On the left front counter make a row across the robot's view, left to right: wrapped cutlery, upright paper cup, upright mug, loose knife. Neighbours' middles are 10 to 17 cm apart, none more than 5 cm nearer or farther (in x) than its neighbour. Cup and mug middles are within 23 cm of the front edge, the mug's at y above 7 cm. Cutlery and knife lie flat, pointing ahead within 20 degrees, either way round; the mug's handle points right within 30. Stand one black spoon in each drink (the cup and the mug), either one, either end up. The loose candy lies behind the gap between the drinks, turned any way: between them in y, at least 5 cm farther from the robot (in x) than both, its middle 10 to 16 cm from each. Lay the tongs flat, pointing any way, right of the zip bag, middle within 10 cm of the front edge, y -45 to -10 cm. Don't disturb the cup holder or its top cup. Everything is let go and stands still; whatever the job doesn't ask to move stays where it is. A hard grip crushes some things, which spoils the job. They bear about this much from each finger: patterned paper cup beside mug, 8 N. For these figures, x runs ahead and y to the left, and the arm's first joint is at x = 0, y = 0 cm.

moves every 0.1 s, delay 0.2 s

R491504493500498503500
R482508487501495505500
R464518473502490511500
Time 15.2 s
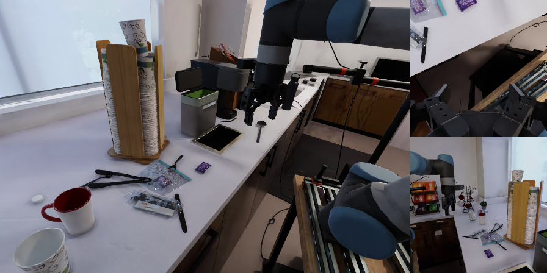C529 R544557377503600499585497552085

R448526461502486515500
R432535448504482520500
R420541438505479523500
R413545431507477525500
R410547427508476526500
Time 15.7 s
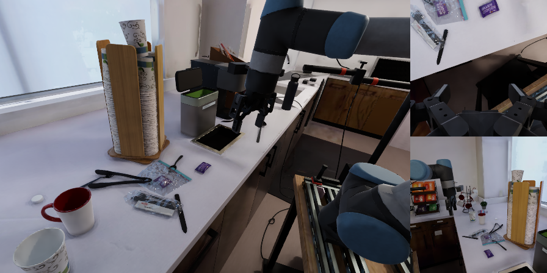C529 R535561371493600502580504560085

R409547425509476526500
R408548424511476526500
R408548424512476526500
R408548424514477526500
R409548424515478526500
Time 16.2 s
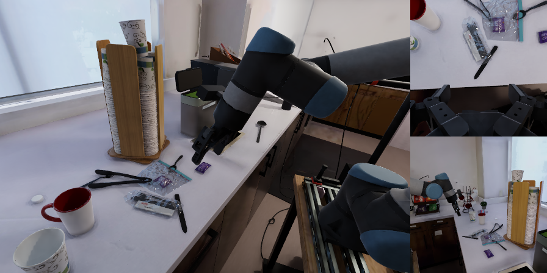C529 R504575350463593506558518580085

R410549424517479526500
R410549425518480526500
R409548425519480526500
R411547428520482525500
R414547431520484524500
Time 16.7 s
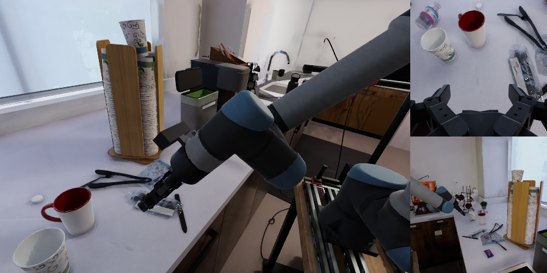C529 R475589328438578509533516593085

R423546445517487520500
R432545457514490515500
R448539473509494510500
R460533485505496506500
R475524492503498503500
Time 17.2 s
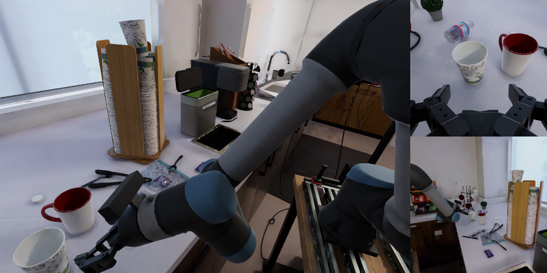C529 R449601310420559510515503599085

R485516496
R493510498
R497506499
R499504499
R500503499
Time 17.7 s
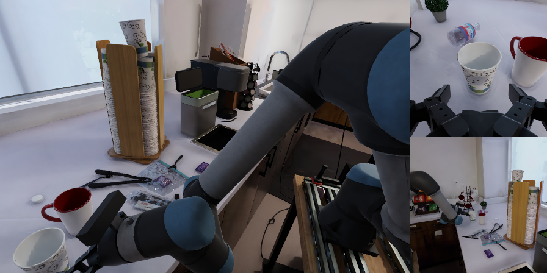C529 R441607307418556510513500599085

R501503499
R501502500
hold
hold
hold
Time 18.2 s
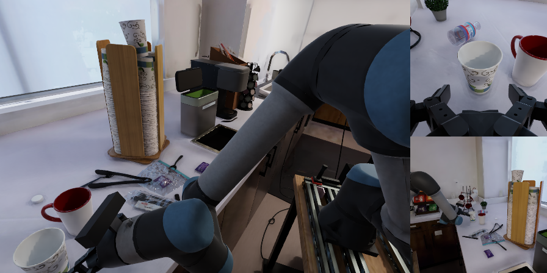C529 R441609307418556510513500599085

R493504501
R486508503
R476514504
R468518506
R464521506
R463523506
R463523506
R464523506
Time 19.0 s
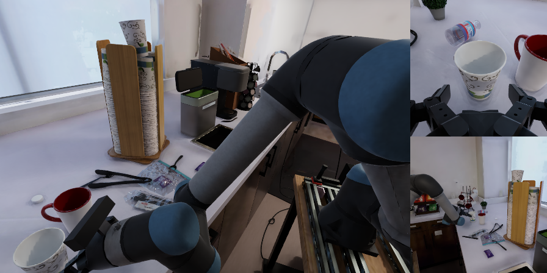C529 R434613308418556510512500599085

R468520505
R473517504
R481512503
R488508502
R493504502
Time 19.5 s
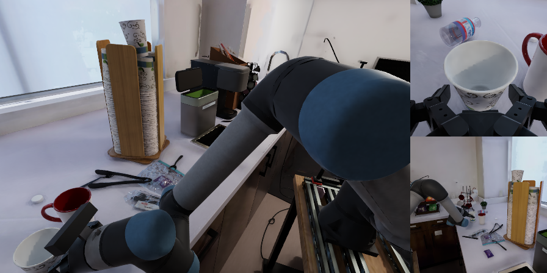C529 R425619309418556510512500599085

R496502502
R497500502
R499500501
hold
hold
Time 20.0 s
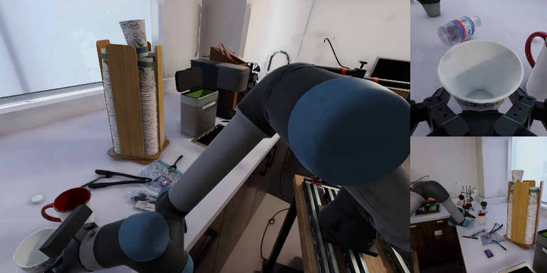C529 R422621310418556510513500599085

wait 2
R501499500500500500491
R501499500500500500491
R501499500500500500491
hold
R500498500500500500495
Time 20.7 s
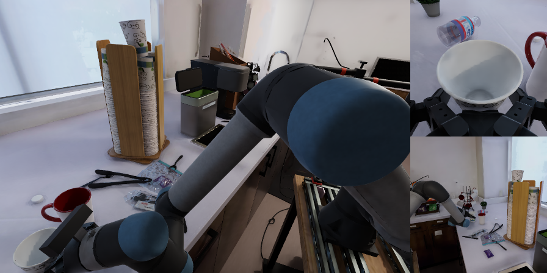C529 R422621310418556510513500599082

R500497500
R500497500
R500498500
hold
hold
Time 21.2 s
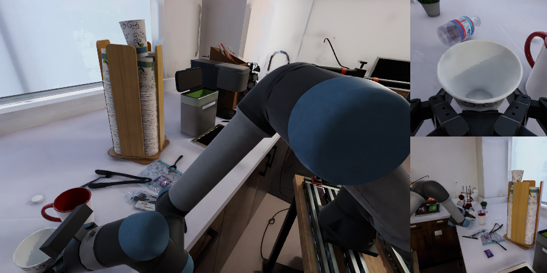C529 R422621310418556510513500599076

hold
R500491500
R500482500
R502469497
R505459494
R518465481
R531473468
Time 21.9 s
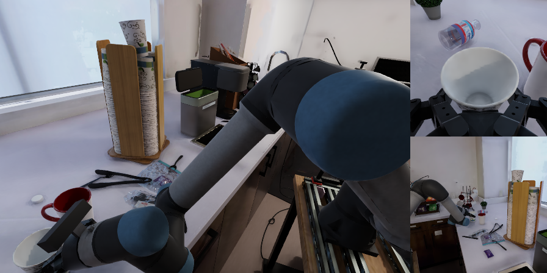C529 R422617310418556510513500599076

R534493465
R533509466
R524522475
R516528483
R509531490
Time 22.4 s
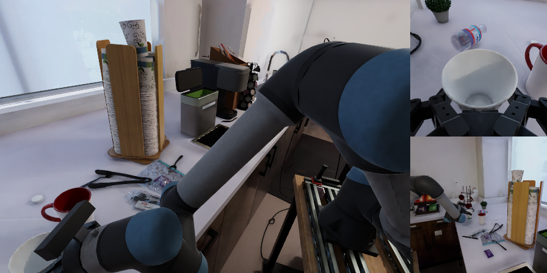C529 R430611302418556510513500599076

R505531495
R503524497
R502518498
R501512499
R501508499
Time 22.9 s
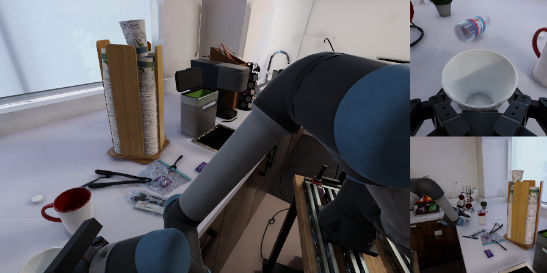C529 R432617299418556510513500599076

R501507499
R501505499
R500503499
R500502500
hold
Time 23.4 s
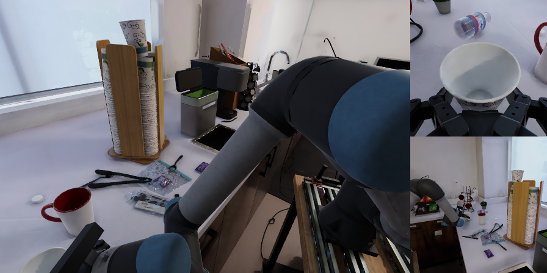C529 R433620299418556510513500599076

hold
R499498500
R499498500
R499498500
hold
R500498500500500500509
R500498500500500500509
R509492499500500500509
R518486498500500500509
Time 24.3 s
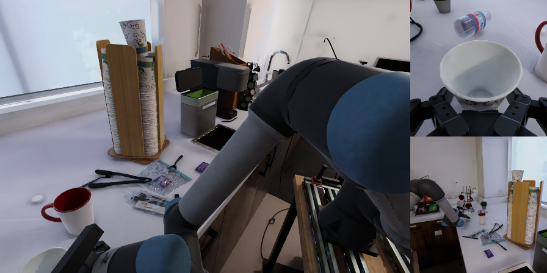C529 R433620299418556511513500599076

R537474496500500500505
R553464494
R566461508498501494500
R575462522497501488500
R572475550495502477500
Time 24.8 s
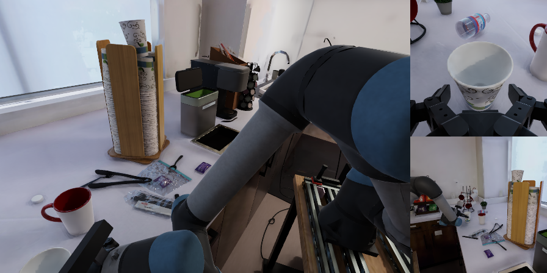C529 R440615298418557511513500599084

R568489574493503468500
R563500593492504461500
R560507603491505456500
R559511609491505454500
R559511611490506453500
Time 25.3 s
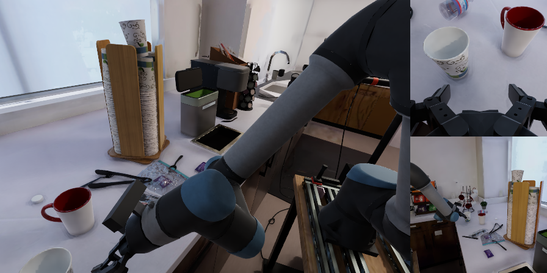C529 R459609314435575509515501599085

R556512608491506454500
R553510604491506456500
R539516588493505463500
R526523574494504469500
R512525552496503479500
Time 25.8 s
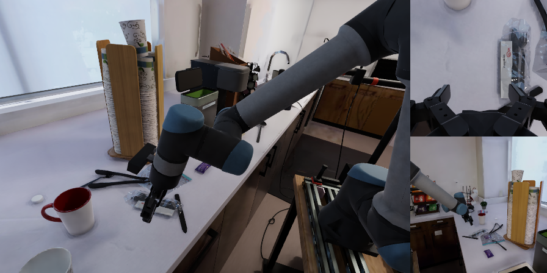C529 R476613346478597504522501598085

R502527534498501487500
R498521520499501493500
R497515510500500497500
R498509505
R499505503
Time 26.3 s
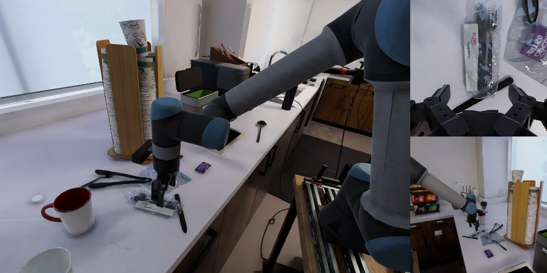C529 R480619361499600500524500597085

R500503502
R500502502
R500502501
hold
hold
hold
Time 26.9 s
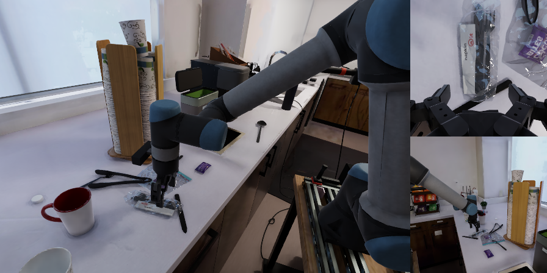C529 R479621362500600500524500597085

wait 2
R493503502
R486507504
R474514507
R465519510
R468524509
R473528508
R482527505
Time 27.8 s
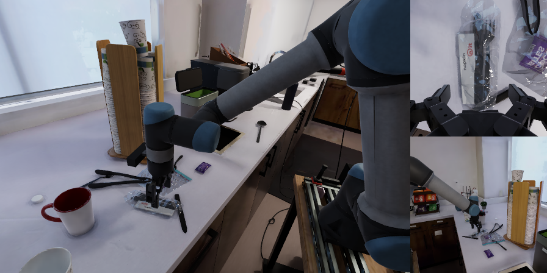C529 R474624364500600500524500597085

R489525503
R494518501
R497511500
R498506500
R499502499
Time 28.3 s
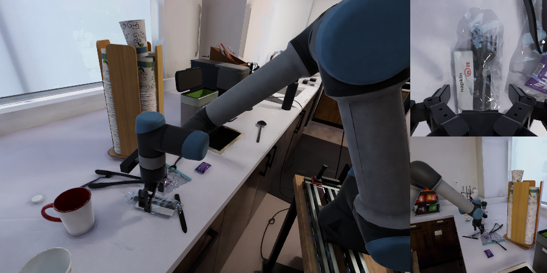C529 R469631366500600500524500597085

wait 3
R499501499
R500501500
R500502500
R500502500
R500503500
R500503500
R500504500
R500504500
R501504500
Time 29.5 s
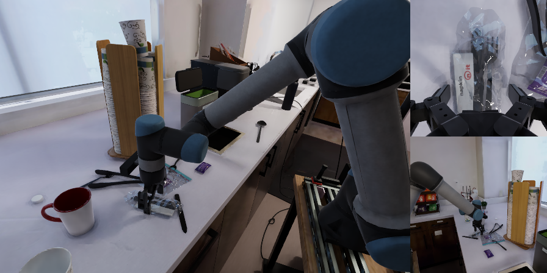C529 R469633366500600500524500597085

R501503500
R501503500
R501503500
R501504500
R502504500
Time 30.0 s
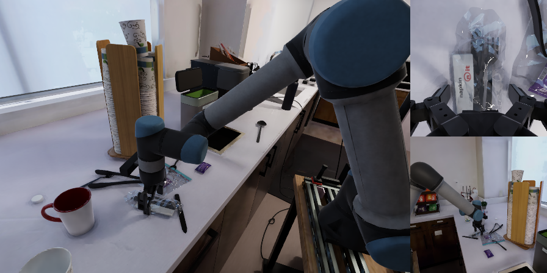C529 R468634366499600500524500597085

R502504499
R502504499
R502505499
R502505499
R502505500
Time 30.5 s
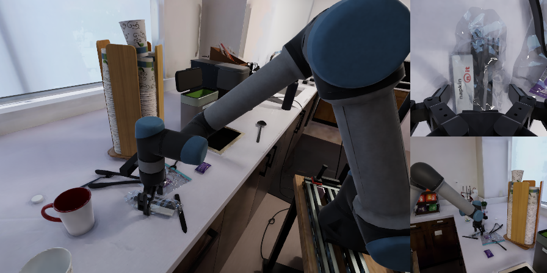C529 R468635366499600501524500597085

R500500500
hold
hold
R501498500
hold
R501497500
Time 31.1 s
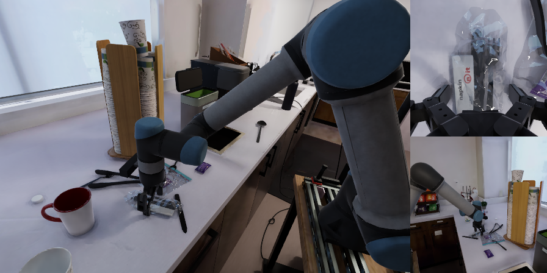C529 R468635366499600500524500597085

R501495500
R501495500
R501495500
R500495500
R500495500
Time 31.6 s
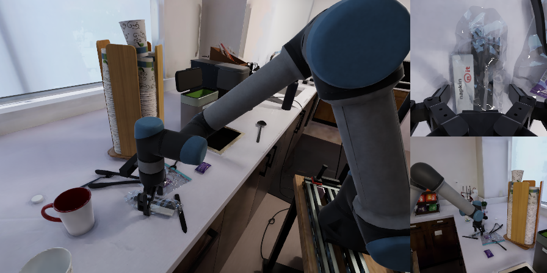C529 R468635366500600500524500597085

R500496500
R500497500
hold
hold
hold
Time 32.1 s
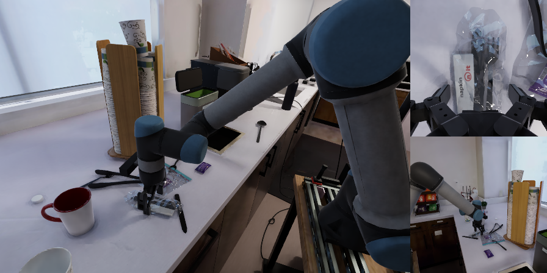C529 R468634366500600500524500597085

hold
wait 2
R500501500500500500465
R500501500500500500465
R500501500500500500465
hold
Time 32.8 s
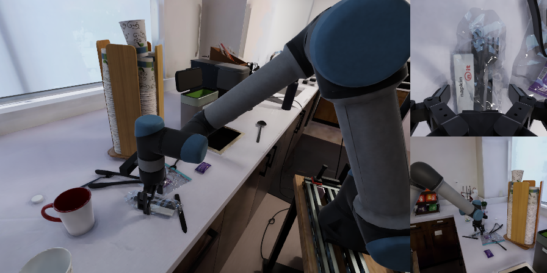C529 R468633366500600500524500597085

R500501500500500500473
R500501500500500500481
R501501500500500500481
R501490500500500500481
R501480500
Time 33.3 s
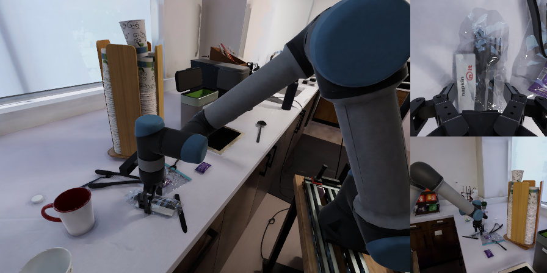C529 R468633366499600501524500597069

R499457497
R497437494
R491416485
R487401476
R483392467
R480388459
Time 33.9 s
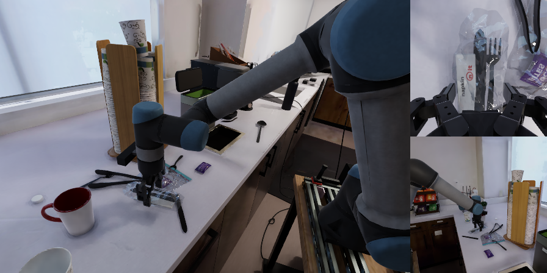C529 R468621364500600500524500597069

R474395446500501501490
R469403434
R462423419
R457441407500502501490
R453462398
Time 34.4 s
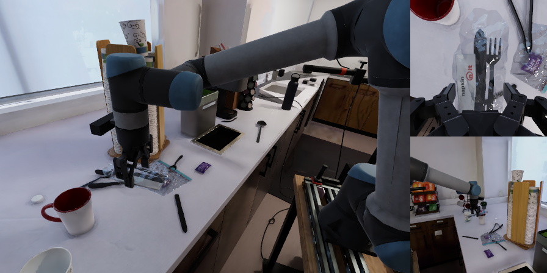C529 R461591351500600500525500597069

R451478393500502500490
R450488390
R449494389500502500490
R449501389
R449507389500502500490
